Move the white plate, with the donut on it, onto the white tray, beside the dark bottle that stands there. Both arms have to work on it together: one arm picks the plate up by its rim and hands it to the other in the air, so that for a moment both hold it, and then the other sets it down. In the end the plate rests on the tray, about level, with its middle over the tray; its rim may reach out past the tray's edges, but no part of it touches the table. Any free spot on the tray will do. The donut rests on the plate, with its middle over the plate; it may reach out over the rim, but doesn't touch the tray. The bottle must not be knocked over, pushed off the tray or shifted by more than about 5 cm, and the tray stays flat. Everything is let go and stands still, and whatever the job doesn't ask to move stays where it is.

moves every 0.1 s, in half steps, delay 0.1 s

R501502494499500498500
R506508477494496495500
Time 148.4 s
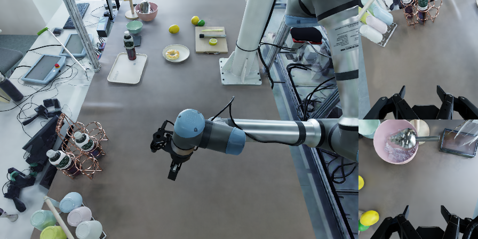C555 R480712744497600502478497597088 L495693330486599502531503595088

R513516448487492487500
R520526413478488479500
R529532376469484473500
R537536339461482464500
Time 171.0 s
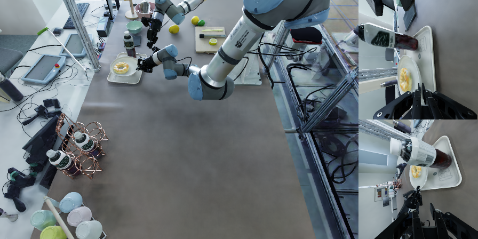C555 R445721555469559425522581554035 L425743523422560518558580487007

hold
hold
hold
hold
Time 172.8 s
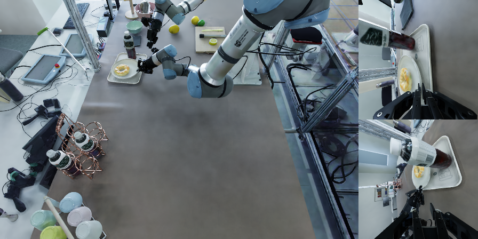C555 R445721555469559425522581554035 L425747524425564517562577487007

L496506498499500498493
L496506498
L494504499499500496493
L494504499
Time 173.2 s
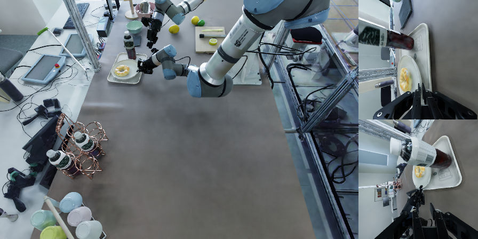C555 R445721555469559425522581554035 L425748524425564517563577487007

L494502499
L495502496
L495500496
L495500496
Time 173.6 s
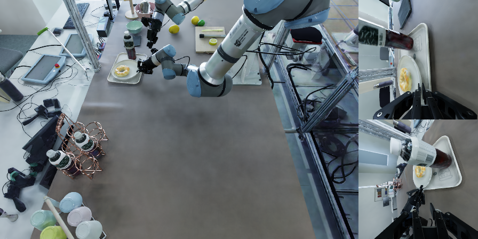C555 R445721555469559425522581554035 L425749524426565517564576487007

L495498496
L496498498
L496498498
L497498499
L497498499500500500514
L500498500500500500513
L506498498500500500513
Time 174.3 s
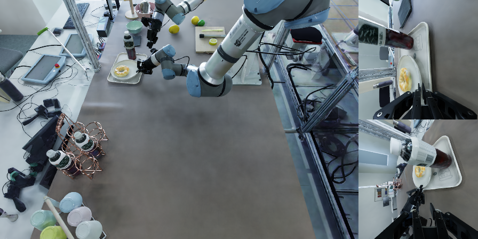C555 R445721555469559425522581554035 L425748524426565517564576487007

L513500498500500500513
L522494497500500500510
L530490491
L539488493
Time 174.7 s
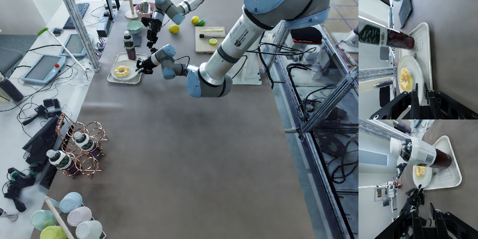C555 R445721555469559425522581554035 L426747523426565517564576487020

L537480494
L534472493
L532468493
L530464494
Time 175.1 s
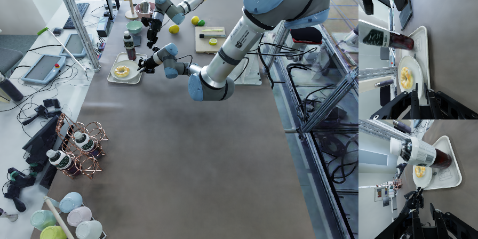C555 R445721555469559425522581554035 L429744523426565517564576487020

L530462494
L528462495
L524474496
L518484498
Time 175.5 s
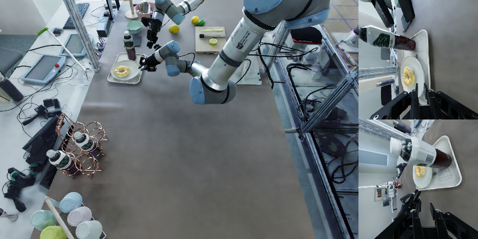C555 R445721555469559425522581554035 L432739522426565517564576487020

L513494498
L509498499
L507502500
L504502499
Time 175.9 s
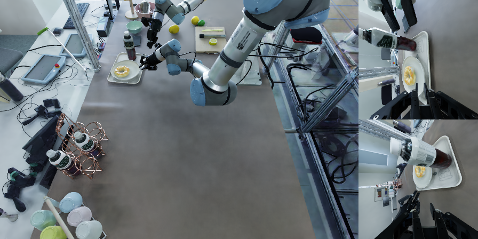C555 R445721555469559425522581554035 L433738522426565517564576487020

L504504499
hold
hold
hold
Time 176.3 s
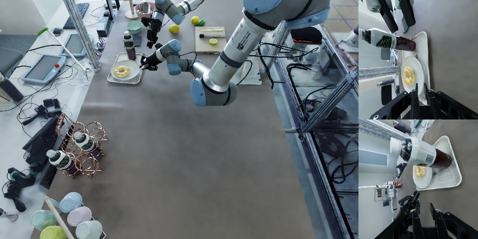C555 R445721555469559425522581554035 L434738522426565517564576487020

hold
hold
hold
hold
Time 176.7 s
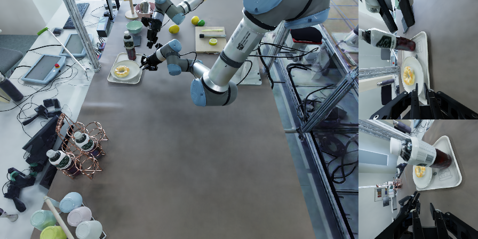C555 R445721555469559425522581554035 L434738522426565517564576487020

hold
hold
hold
hold
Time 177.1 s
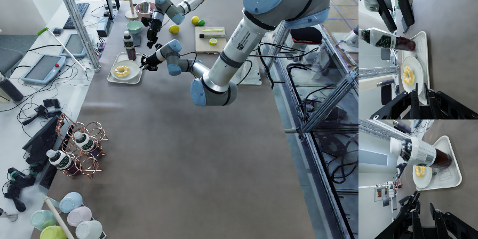C555 R445721555469559425522581554035 L434739522426565517564576487020

hold
hold
hold
hold
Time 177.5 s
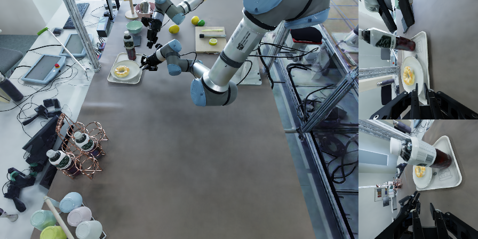C555 R445721555469559425522581554035 L434739522426565517564576487020

done
